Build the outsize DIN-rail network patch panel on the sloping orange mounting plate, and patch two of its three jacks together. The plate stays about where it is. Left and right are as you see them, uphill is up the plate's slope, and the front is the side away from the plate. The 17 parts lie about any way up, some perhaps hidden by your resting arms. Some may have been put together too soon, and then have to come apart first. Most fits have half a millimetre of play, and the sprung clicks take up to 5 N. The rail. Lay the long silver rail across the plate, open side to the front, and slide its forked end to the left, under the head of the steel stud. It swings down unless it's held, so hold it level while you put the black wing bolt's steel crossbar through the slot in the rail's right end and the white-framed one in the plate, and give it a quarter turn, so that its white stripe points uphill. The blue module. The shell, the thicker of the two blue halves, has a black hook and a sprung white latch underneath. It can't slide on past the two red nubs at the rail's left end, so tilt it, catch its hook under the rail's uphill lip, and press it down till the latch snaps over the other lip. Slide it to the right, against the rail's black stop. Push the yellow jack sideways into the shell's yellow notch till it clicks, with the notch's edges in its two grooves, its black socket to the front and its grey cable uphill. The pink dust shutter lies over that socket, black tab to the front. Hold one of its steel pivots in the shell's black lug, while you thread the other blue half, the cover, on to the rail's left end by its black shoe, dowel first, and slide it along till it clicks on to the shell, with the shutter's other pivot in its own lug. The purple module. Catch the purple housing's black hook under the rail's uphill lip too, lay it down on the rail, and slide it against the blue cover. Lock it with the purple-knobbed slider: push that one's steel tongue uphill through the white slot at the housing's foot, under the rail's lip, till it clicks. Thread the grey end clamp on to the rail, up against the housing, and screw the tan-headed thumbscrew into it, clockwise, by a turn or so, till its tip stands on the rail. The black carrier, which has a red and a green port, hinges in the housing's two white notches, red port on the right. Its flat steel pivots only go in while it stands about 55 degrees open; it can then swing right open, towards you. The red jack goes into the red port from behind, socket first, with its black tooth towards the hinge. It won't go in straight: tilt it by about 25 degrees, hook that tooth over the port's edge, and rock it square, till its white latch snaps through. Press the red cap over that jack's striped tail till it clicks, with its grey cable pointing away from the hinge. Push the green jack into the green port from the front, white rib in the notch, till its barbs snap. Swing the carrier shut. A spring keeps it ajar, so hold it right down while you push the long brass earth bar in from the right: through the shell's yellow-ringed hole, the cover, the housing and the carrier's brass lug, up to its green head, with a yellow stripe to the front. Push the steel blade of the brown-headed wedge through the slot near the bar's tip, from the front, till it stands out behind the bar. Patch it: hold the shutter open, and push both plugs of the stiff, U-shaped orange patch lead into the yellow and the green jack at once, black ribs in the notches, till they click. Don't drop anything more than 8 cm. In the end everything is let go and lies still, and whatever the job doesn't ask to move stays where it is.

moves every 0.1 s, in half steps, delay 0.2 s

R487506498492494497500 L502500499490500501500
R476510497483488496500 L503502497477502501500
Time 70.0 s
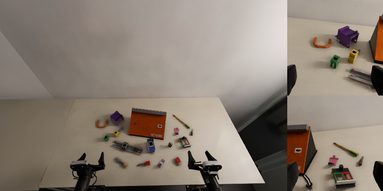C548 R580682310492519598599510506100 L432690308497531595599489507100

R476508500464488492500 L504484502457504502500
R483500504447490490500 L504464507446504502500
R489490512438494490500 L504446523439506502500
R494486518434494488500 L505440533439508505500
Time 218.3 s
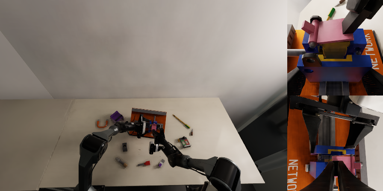C548 R521696345457536583505410542007 L516704361584544531493566425076

L510494494
L510494494
L510494494
L513494494
L516496494
L513496494
L510496494
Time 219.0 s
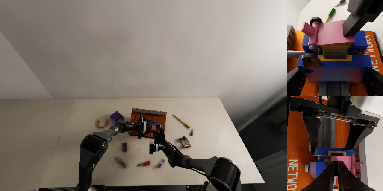C548 R521696345457536583505410542007 L517704361584544531493566425076

L509496495
L509496495
L509496495
L509496495
L509496495
L507496496
L507496496
L506496495
L505498496
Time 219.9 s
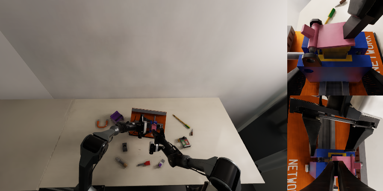C548 R521696345457536583505410542007 L517704361584544531493565425076

L505498496
L505498496
L505498496
L505498496
L505498496
L505498496
L505498496
L505498496
L505498496
L502498496
L500498497
L500498497
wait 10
L496498498
L493498498
L490498498
L489498499501500502490
L490498498
L493498498
L493498498
L496498498
L496498498
L499498498
hold
L500498497
hold
hold
hold
hold
hold
hold
L500496497
L500496497
L500498497
L500498497
L500498497
L500498497
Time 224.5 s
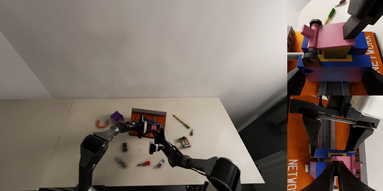C548 R521696345457536583505410542007 L517704360584544531493566425076

hold
L500496497
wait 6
L495498497
L487498498
L487498498
L490498498
L492498497
L493498498
L495498497
L497498497
L497498497
L499498496
L500498497
L500498497
L500498497
L500498497
L500498497
L500498497
L500498497
hold
L500498497
L500498497
hold
L500498497
L500498497
L500498497
L502496496502500499490
L500496494
L500496494
L500496494
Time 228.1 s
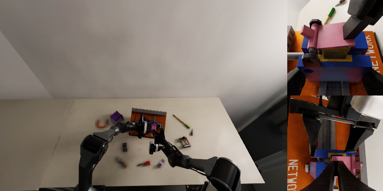C548 R521696345457536583505410542007 L517704360584545532493566425076

L500496494
L500496494
L500496494
L500496494
L500496494
L500496494
L502496496
L500496494
L500496494
L500496494
L500496494
L495496497
L489496496500500500490
L489496496
L492496497
L492496497
L495496497
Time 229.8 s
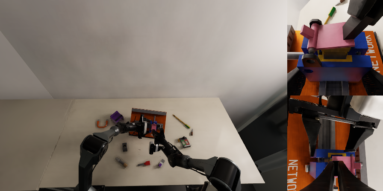C548 R520696345457536582505410542007 L517704360583545533494566425076

L497496497
L499496496
L499496496
L502496496
L502496496
L502496496
L502496496
L502496496
L502496496
L502496496
L502496496
L502496496
L502496496
L502496496
L502496496
L502496496
L502496496
L502496496
L503496495
L502494493
L502494493
L502494493
L502496493
L502494493
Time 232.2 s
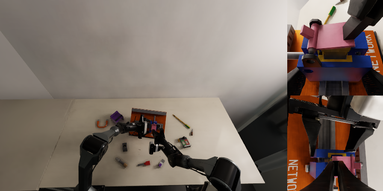C548 R520696345457536582505410542007 L517704360583545533494566425076

L500494494
L502494493
L502494493
L502494493
L503494495
L500496494
L502494493
L502494493
L502494493
L497496497
L494498500
L492500499
L489500502
L489500502
L489500502
L489500502
L489500502
L489500502
L489500502
L489500502
L489500502
L489500502
L490500501
L489500502
L489500502
L489500502
L489500502500504494490
L491500502499506493490
L491502502501508492490
L491502502501508492490
L494502502499506493490
L497502503500504494490
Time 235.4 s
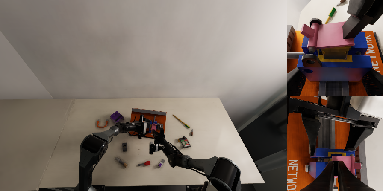C548 R520696345457536582505410542007 L517704360584544532494566425076

L500502503
L503502503
L504502502
L507502502
L508502501
L508502501
L508502501
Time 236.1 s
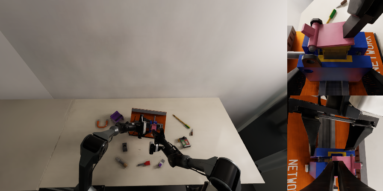C548 R520696345457536583505410542007 L517704360585543531495566425076

L507502502
L507502502
L506502500
L507502502
L504502502
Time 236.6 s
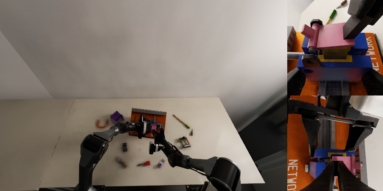C548 R520696345457536583505410542007 L517704360585542531495566425076

hold
hold
hold
hold
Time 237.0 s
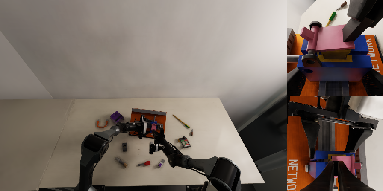C548 R520696345457536583505410542007 L518704360586541530495566425076

hold
L501500502
L504500502500498503490
L506500500
L508500501500496506490
L508500501501496507490
L511500501501494507490
L508500501501494507490
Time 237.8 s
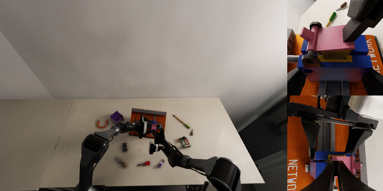C548 R520696345457536583505410542007 L518704360586541530495566425076

L506500500500496506490
L506500500
L504500502
L504500502
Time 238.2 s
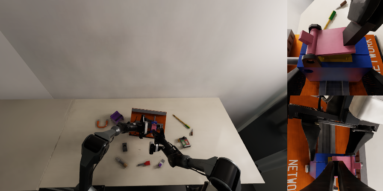C548 R520696345457536582505410542007 L519704360585543531494566425076

hold
hold
hold
hold
